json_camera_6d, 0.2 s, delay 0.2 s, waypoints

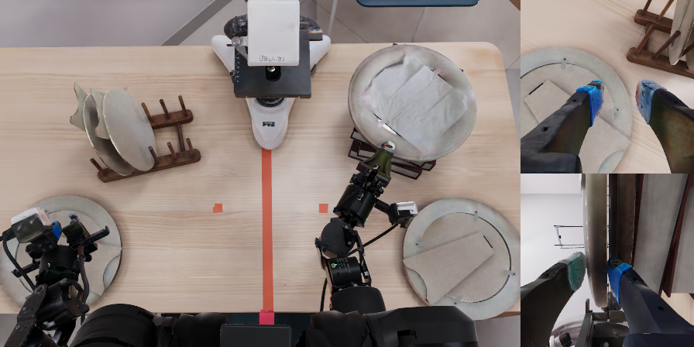R 232 -45 920, 51 -81 29, 1 34 94, 19. L -337 83 872, -25 -53 81, 90 -44 -1, 26. Camera 998, -1 -34 -94
{"right": {"position": [0.232, -0.045, 0.920], "rotation": [0.863, 0.473, -0.181, 0.012, 0.338, 0.941], "gripper": 0.019}, "left": {"position": [-0.337, 0.083, 0.872], "rotation": [-0.362, -0.728, -0.582, 0.898, -0.439, -0.010], "gripper": 0.026}}

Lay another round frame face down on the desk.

{"right": {"position": [0.228, -0.044, 0.900], "rotation": [0.866, 0.466, -0.179, 0.009, 0.343, 0.939], "gripper": 0.000}, "left": {"position": [-0.338, 0.085, 0.873], "rotation": [-0.355, -0.730, -0.584, 0.902, -0.432, -0.008], "gripper": 0.025}}
